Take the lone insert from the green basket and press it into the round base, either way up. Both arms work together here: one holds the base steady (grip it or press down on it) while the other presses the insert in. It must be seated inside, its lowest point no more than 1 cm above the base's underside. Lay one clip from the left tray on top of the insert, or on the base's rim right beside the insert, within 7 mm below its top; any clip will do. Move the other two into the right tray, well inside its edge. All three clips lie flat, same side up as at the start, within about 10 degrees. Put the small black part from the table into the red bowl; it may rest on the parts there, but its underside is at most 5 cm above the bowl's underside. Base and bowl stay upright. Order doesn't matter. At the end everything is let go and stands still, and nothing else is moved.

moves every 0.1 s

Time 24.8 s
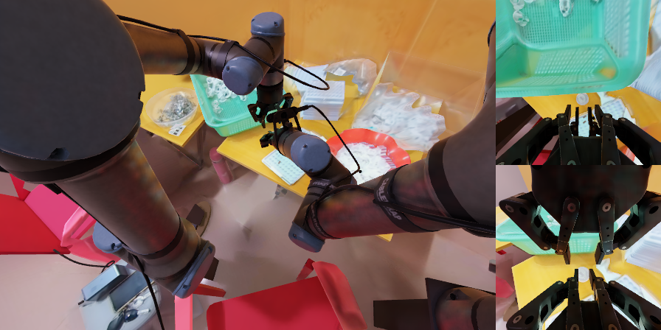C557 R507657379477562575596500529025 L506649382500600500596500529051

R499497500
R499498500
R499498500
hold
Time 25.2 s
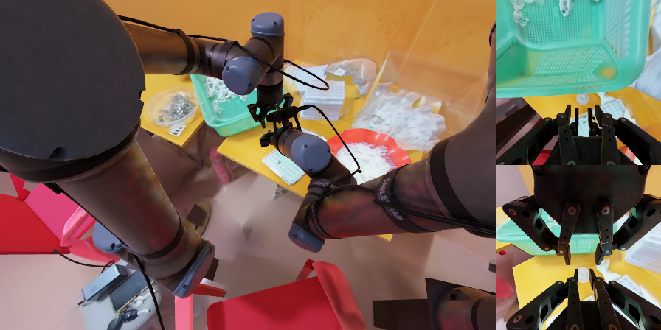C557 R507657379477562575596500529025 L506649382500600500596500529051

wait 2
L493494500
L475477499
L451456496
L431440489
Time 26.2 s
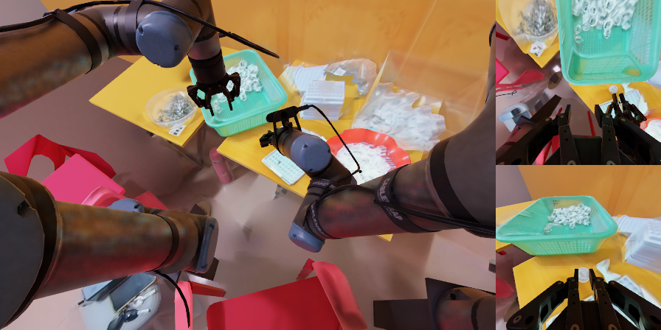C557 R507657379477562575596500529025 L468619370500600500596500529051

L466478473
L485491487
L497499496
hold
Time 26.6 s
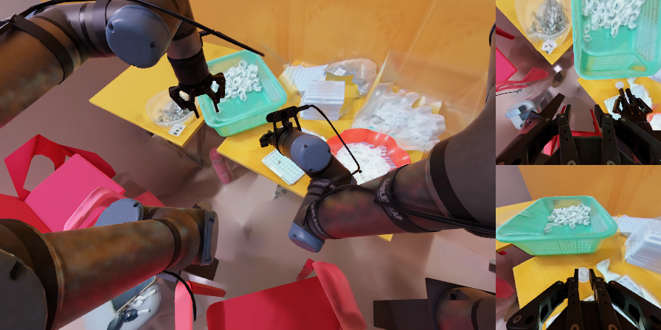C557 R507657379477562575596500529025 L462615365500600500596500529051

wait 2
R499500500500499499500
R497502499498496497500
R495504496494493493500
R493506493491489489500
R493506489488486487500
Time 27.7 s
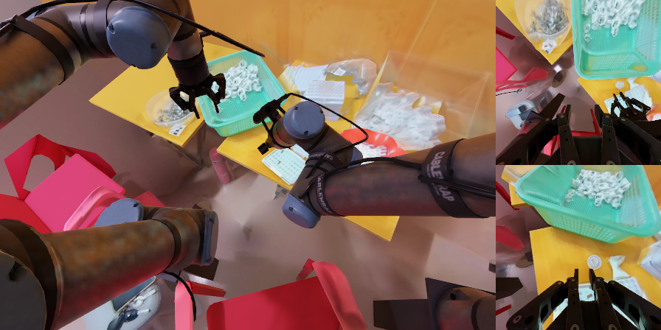C557 R504660370477586546578488561025 L462615365500600500596500529051

R506493470482481489500
R507489470483482491500
R508487471484484494500
R508487474487487496500
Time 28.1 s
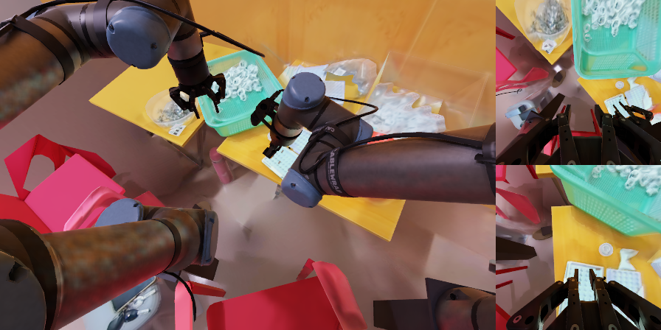C557 R506656359479595522561495579025 L462615365500600500596500529051

R508489480489490497500
R505492487493494498500
R502496495497498499500
hold
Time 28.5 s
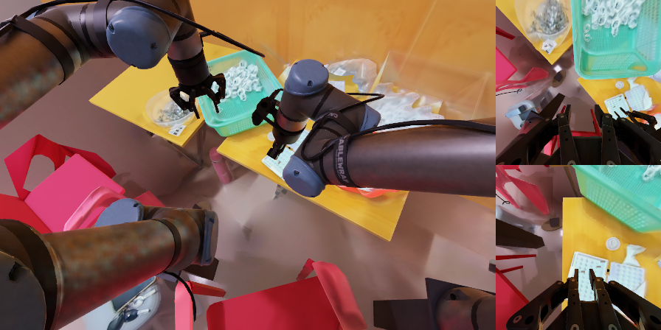C557 R508654355480597513556500583025 L462615365500600500596500529051

hold
hold
hold
R502506516
R507519545
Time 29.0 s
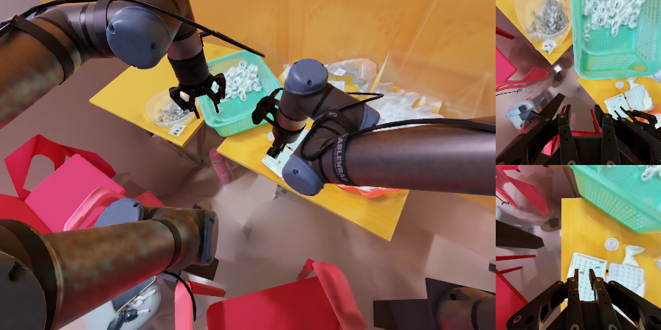C557 R508655358480597513556500583025 L462615365500600500596500529051

R511526557
R508519538
R503507511
hold
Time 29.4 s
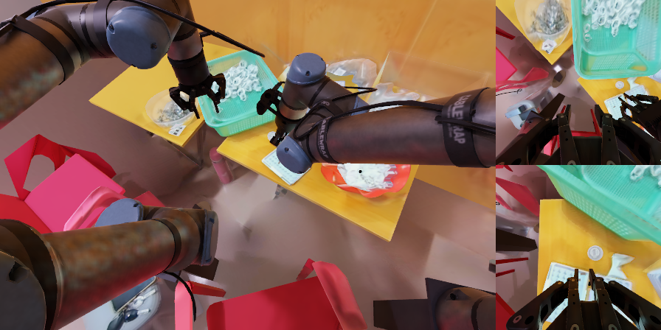C557 R511660370480597513556500583025 L462615365500600500596500529051

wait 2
R500505500
R501513499
R501517498
R502513498
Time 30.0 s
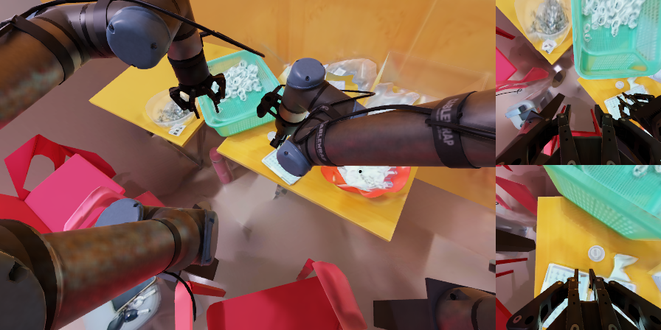C557 R510664370480597514556500583025 L462615365500600500596500529051

R501506498
R501503499
R501502499
R502502499
R501502499
R501502499
hold
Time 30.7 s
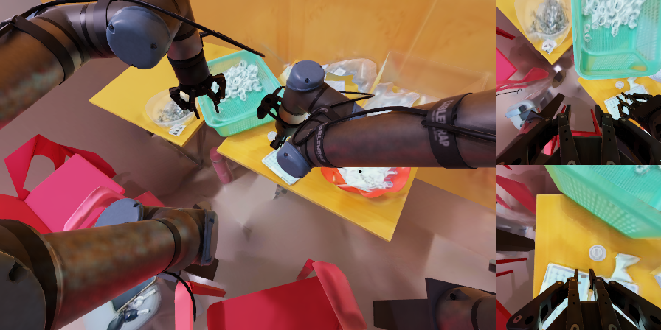C557 R510665370480597513556500583025 L462615365500600500596500529051

hold
R501500500500500500475
R501500500500500500475
R500500500500500500475
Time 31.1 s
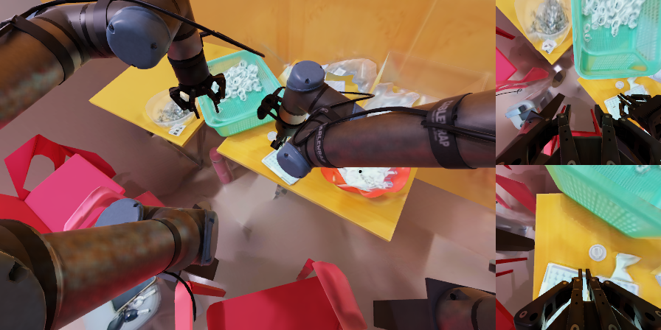C557 R511665369480597513556500583010 L462615365500600500596500529051

R500500500500500500490
R500494500500500500490
R500488500500500500490
R500485500
R498489502
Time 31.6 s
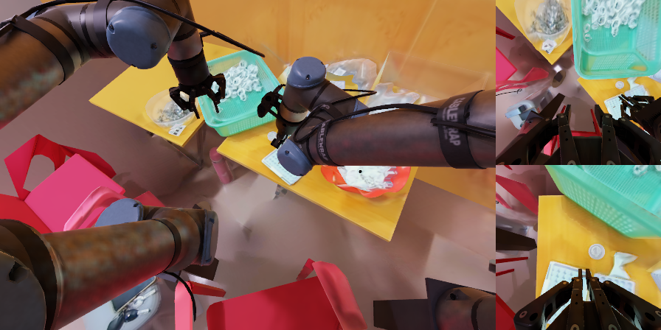C557 R511662369481597513556500583010 L462615365500600500596500529051

R498494502
R498497502
R499497501
R499497501
R499498501
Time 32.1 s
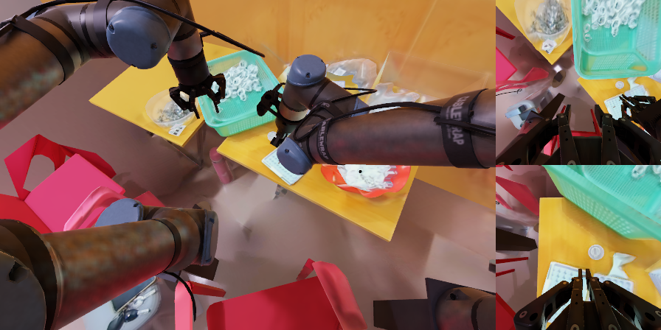C557 R511661369480597513556500583010 L462615365500600500596500529051

hold
hold
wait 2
R501500508
R504499524
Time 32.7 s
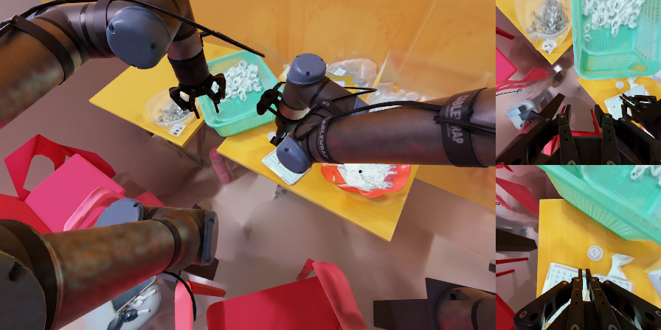C557 R511661371480597514556500583010 L462615365500600500596500529051

R505499531
R504500520
R501501506
R501502499
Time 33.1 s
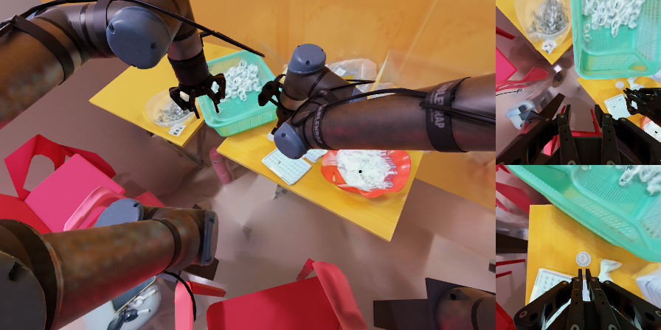C557 R512660378480597514556500583010 L462615365500600500596500529051

R500502499
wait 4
R494502504
R482505512
R476505516
R484503511
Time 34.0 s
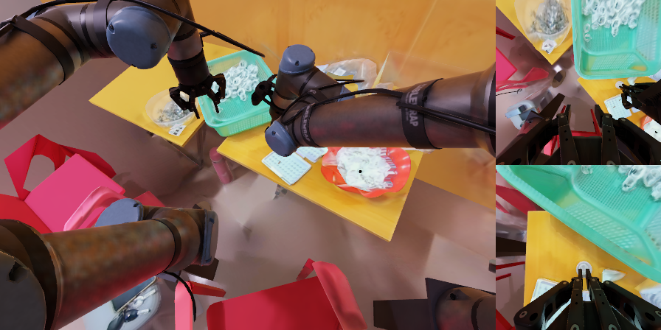C557 R506662381480597513556500583010 L462615365500600500596500529051

R495501504
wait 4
R500501501
R500502500
R500502500500500500515
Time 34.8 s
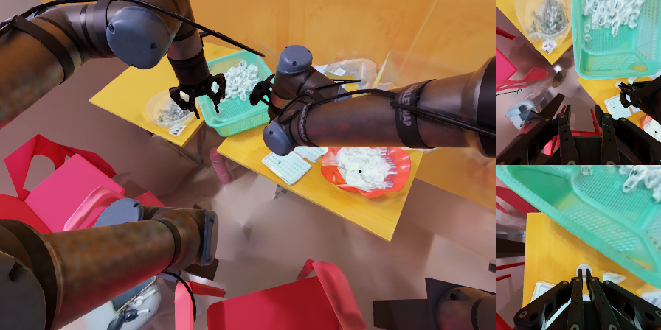C557 R506663382480597513556500583010 L462615365500600500596500529051

R500502500500500500515
R501501500500500500515
R500501500500500500507
R502494499
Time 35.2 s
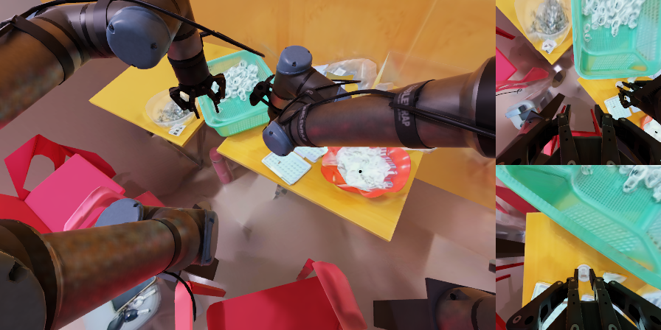C557 R505663382480597513556500583025 L462615365500600500596500529051

R503488498
R504485498
R502491498
R502496499
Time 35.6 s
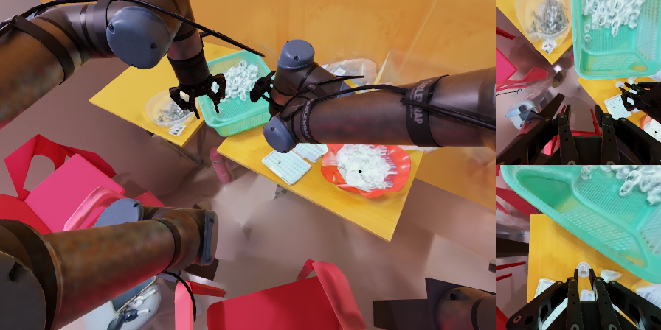C557 R506659381480597513556500583025 L462615365500600500596500529051

hold
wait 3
R503502489
R510505467
R516507447
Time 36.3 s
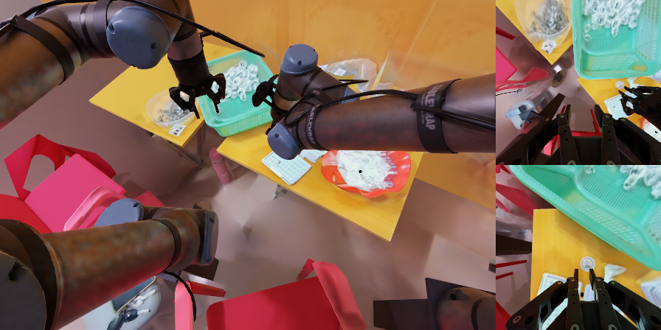C557 R509660374480597513556500583025 L462615365500600500596500529051

R516506451
R509503474
R502501493
hold
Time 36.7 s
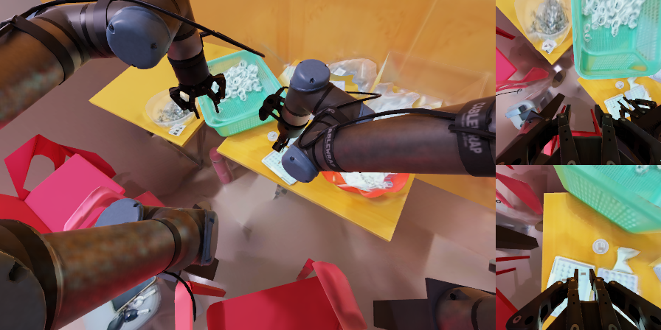C557 R512661365480597513556500583025 L462615365500600500596500529051

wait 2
R500504500
R500510500
R500513500
R501510500
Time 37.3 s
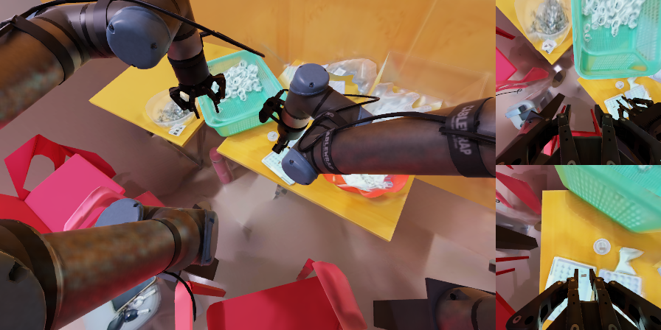C557 R512664365480597514556500583025 L462615365500600500596500529051

R501504500
hold
hold
hold
R500502500500500500475
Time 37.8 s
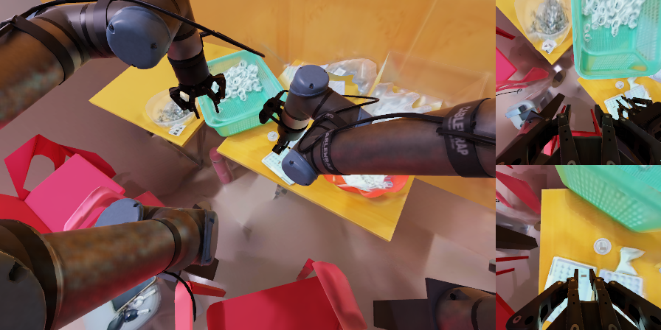C557 R512664365480597513556500583025 L462615365500600500596500529051

R500502500500500500475
R500501500500500500475
R500500499500500500490
R500494499500500500490
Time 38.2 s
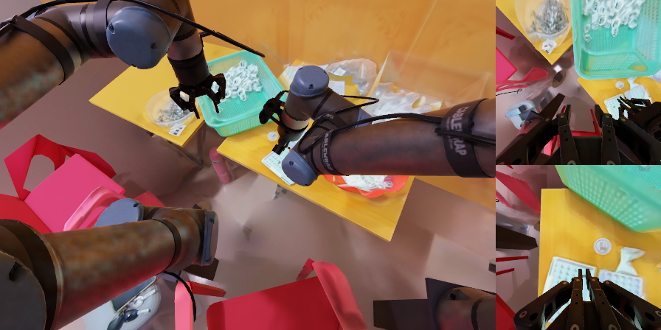C557 R512665365480597513556500583010 L462615365500600500596500529051

R500488500500500500490
R500485500
R498489502
R498494502
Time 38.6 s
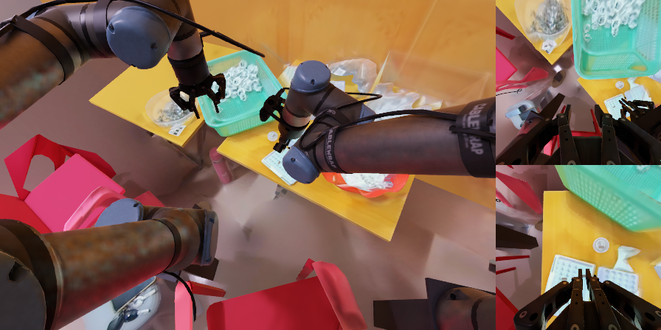C557 R513662365480597513556500583010 L462615365500600500596500529051

R498497502
R498497501
R498497501
R498498501
R499499501
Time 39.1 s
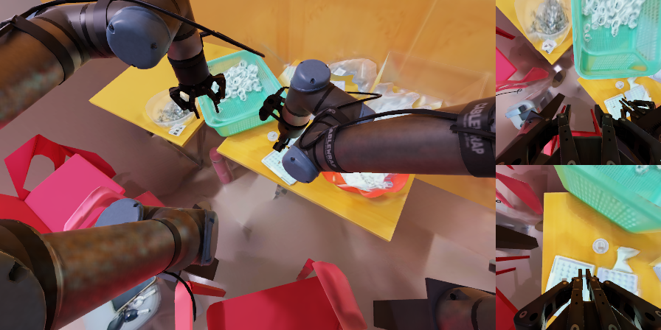C557 R512661365480597513556500583010 L462615365500600500596500529051

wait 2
R516503511
R546508529
R560512535
R542510521
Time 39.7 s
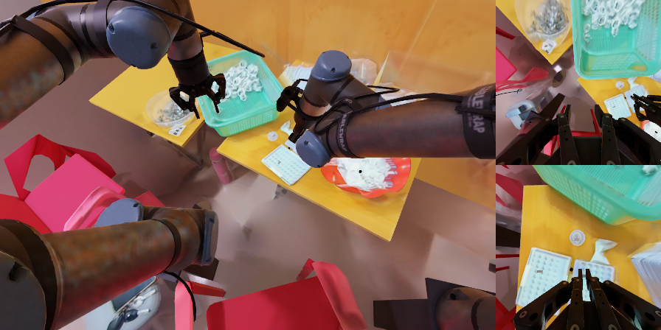C557 R526663374480597514556500583010 L462615365500600500596500529051

R515506504
R502503498
R502503498
R501502499
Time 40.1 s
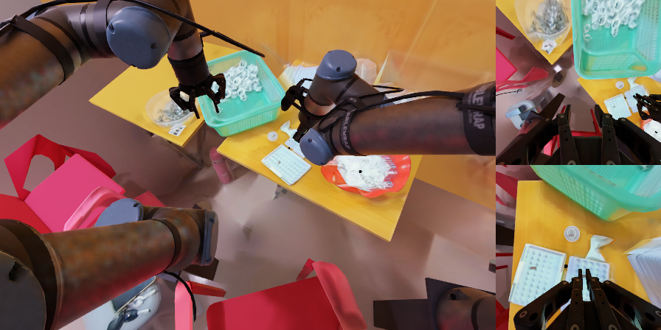C557 R528664375480597514556500583010 L462615365500600500596500529051

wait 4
R500502500
R500503500
R500503500500500500515
R500501500500500500515
R500500500500500500515
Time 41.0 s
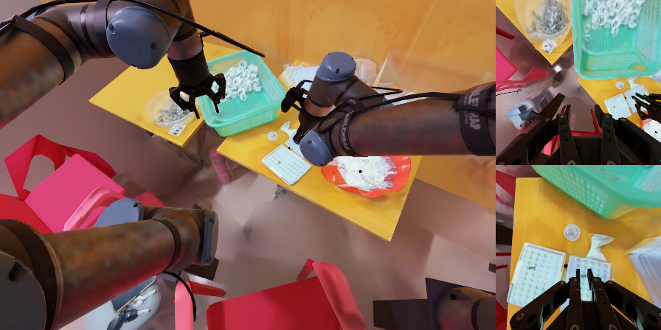C557 R528665375480597513556500583022 L462615365500600500596500529051

R500500500500500500507
R500494500
R500488500
R499484500
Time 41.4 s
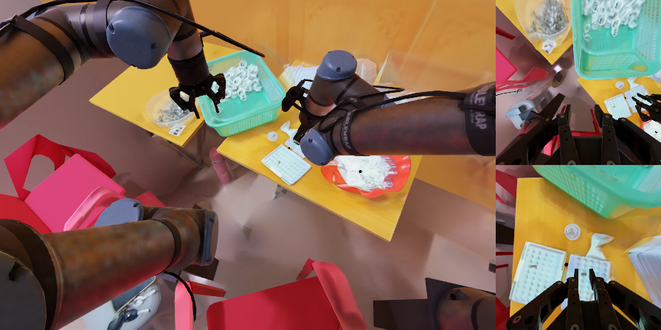C557 R528663374480597513556500583025 L462615365500600500596500529051

R498488502
R498494502
R498497502
R498497502
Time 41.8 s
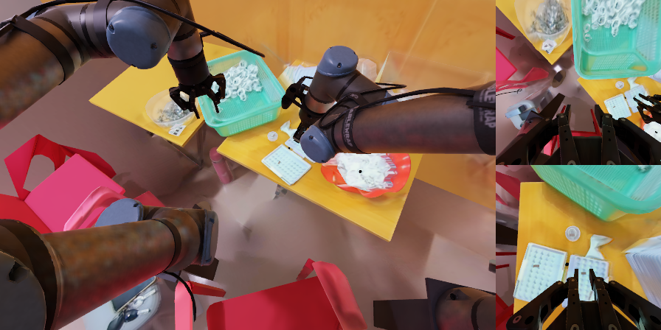C557 R528661374480597513556500583025 L462615365500600500596500529051

R499498501
hold
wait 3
R486500488
R458501460
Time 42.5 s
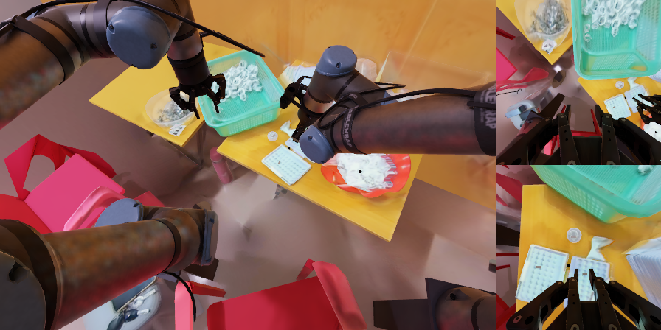C557 R525661372480597513556500583025 L462615365500600500596500529051

R436502433
R443503435
R471502464
R493502490
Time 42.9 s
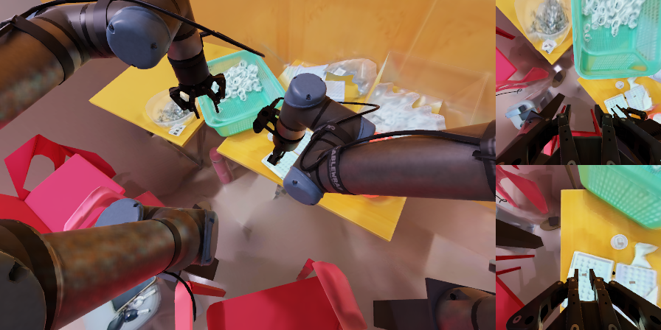C557 R508661354480597513556500583025 L462615365500600500596500529051

R502501499
R502501499
R502501499
R501502500
R501502500
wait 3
R501504500
R502510501
R502513501
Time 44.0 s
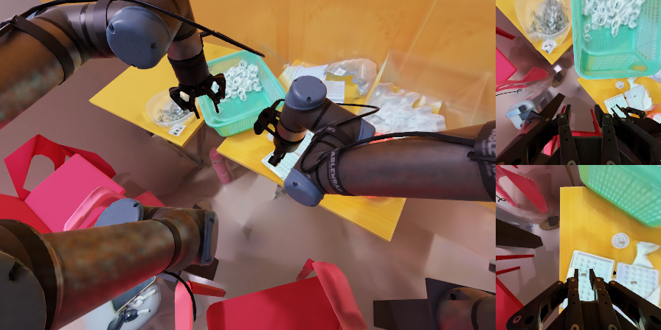C557 R508663354480597514556500583025 L462615365500600500596500529051

R501509501
R500503500
hold
hold
hold
